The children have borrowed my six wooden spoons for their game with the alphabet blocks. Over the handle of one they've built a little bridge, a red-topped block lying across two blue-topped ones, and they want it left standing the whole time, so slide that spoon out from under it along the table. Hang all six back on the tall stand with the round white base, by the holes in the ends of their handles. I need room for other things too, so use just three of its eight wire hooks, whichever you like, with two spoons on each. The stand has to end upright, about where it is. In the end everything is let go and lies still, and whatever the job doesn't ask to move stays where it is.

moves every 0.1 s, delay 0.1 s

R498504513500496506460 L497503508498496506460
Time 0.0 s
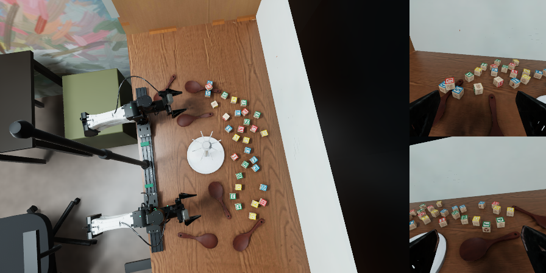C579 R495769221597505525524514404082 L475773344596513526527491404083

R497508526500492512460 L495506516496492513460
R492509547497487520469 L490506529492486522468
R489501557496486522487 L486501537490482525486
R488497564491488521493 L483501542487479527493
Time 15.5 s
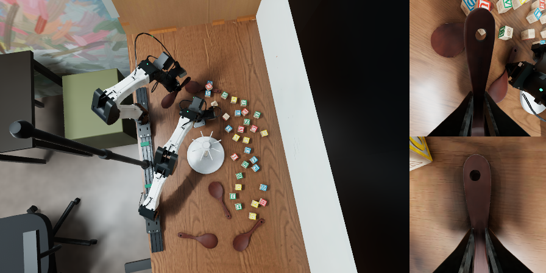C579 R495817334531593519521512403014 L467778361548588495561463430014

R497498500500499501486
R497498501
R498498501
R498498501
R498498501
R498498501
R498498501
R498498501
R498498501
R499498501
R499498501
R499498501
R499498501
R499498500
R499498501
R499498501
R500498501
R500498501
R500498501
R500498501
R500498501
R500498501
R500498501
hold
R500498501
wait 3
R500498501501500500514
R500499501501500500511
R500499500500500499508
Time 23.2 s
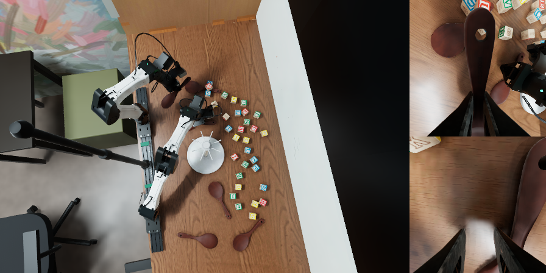C579 R491817336521596520523515404033 L467778361548588495561463430014

R502467491503505500500
R505464483501510503500
R509460479500516505500
R514459485503518504500
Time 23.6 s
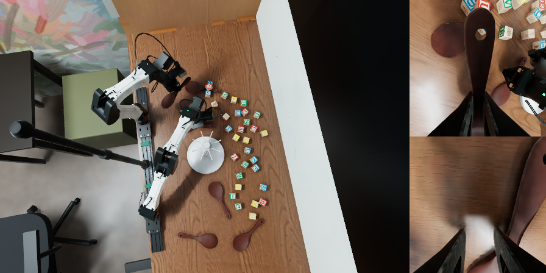C579 R489816327516598509518506402033 L467778361548588495561463430014

R517459495507517501500
R511469500507512500500
R506474504506508499500
R505475508507505498500
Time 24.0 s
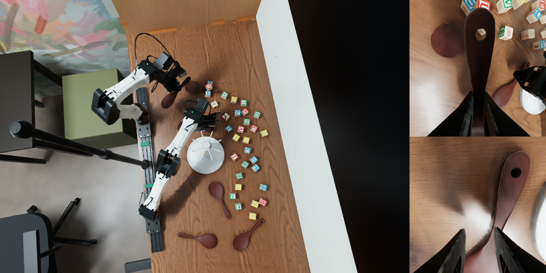C579 R492812324514599507506506400033 L467778361548588495561463430014

R505476509507504497500
R505479508506503498500
R505479507506503497500
R504480507506502497500
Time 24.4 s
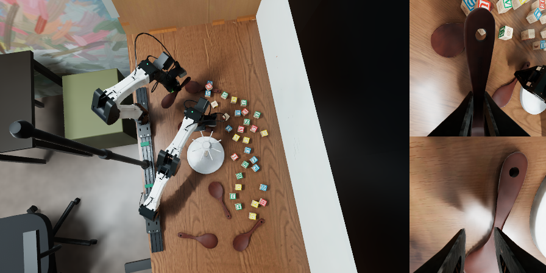C579 R492810326515598509504509400033 L467778361548588495561463430014

R503485503504502498500
R502486501
R501489500
R501494499
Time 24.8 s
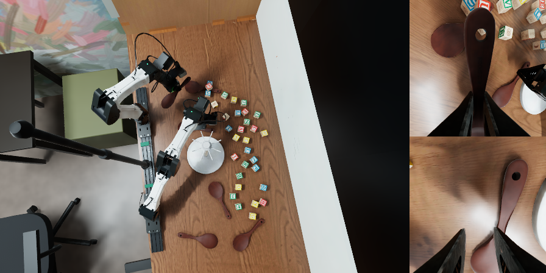C579 R493806327517598512503512401033 L467778361548588495561463430014

R500498498
R500502498
R500503499
R501502499
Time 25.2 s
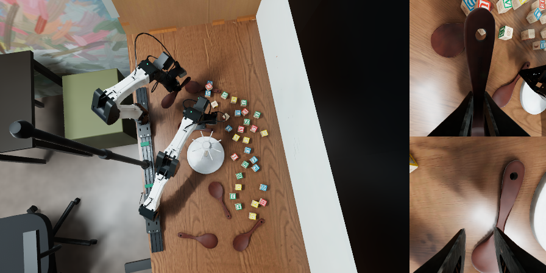C579 R493806326517598512503512401033 L467778361548588495561463430014

hold
hold
hold
hold
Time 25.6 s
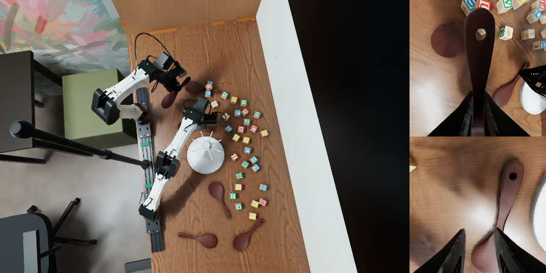C579 R493806326517598512502512401033 L467778361548588495561463430014

hold
R500501492497504500500
R500500483495508500500
R499505477493513501500
R499506474493516501500
R501513482494514501500
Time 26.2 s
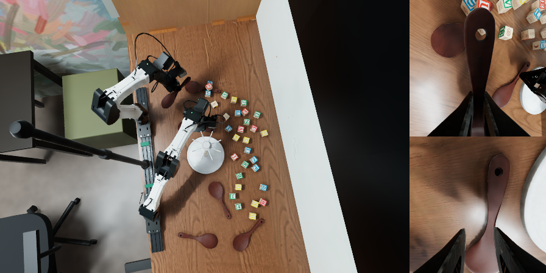C579 R492809320515599504492505400033 L467778361548588495561463430014

R502519490494512501500
R502525495494508501500
R502534497494505501500
R499536498495502502500
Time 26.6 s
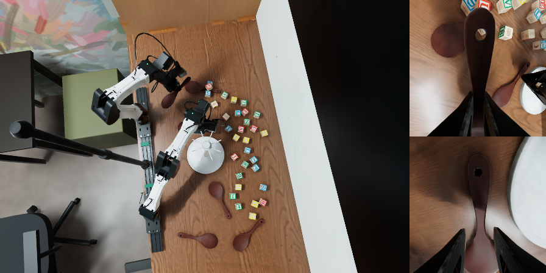C579 R492809319515599501484504401033 L467778361548588495561463430014

R497532499496501503500
R496525497496501503500
R496524496496501503500
R496524496496501503500
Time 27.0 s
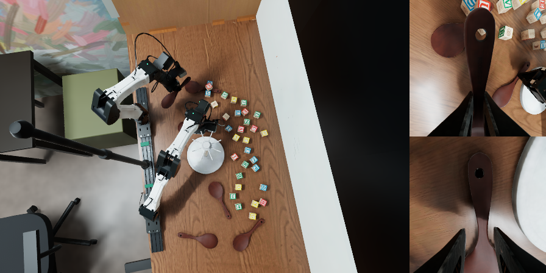C579 R492811320515599502484504401033 L467778361548588495561463430014

R496524496496501503500
R496522496496500503500
R496521497496500503500
R497516497497500503500
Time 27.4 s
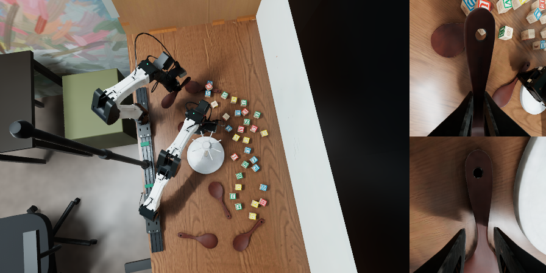C579 R492815319514599499483501401033 L467778361548588495561463430014

R498508499
hold
hold
R499500501500500500467
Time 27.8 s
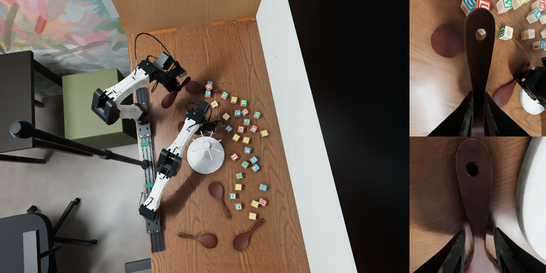C579 R492817318513599498483500401033 L467778361548588495561463430014

R499500501500500500467
R499500500500500500486
R499500500500500500487
R499500500500500500487
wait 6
R498488502502499499490
R497476505505499498490
R495459508507498496490
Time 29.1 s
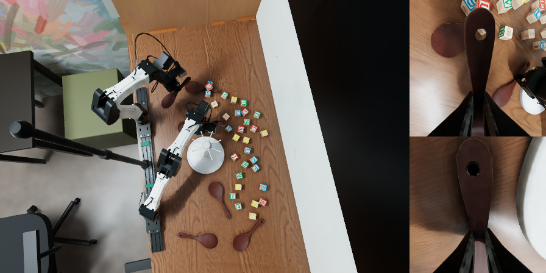C579 R491817318513599498483501401014 L467778361548588495561463430014

R493442510509498495490
R494432506509494492490
R494427501509490489490
R487423486507481482490 L511493497501505494490
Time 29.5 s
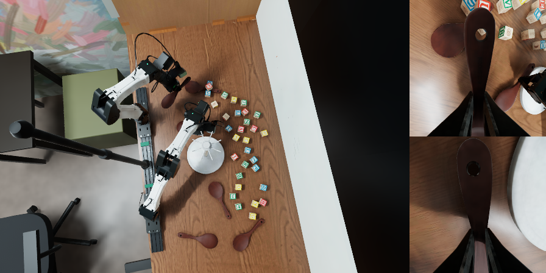C579 R489808317515599501485504401014 L467778361548588495561463430014

R483422473505473475490 L522486493502510489490
R479416461505467468490 L537473483504518479490
R481410457508465463490 L549461472504526472490
R482408454511465459490 L551451461504532468490
